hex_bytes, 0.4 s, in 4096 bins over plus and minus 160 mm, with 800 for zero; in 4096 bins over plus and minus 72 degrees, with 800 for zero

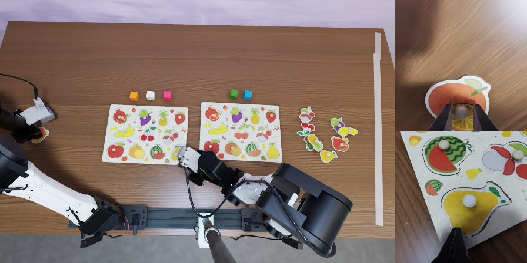R -37 776 125, -70 61 37, 46 -2 89, 0. L -558 776 223, 0 100 0, 69 -1 -72, 20. Camera 795, 1 96 29, 100 -1 0

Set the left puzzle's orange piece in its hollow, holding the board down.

800800800800800800FFF8028106A27F77F77FDF2C
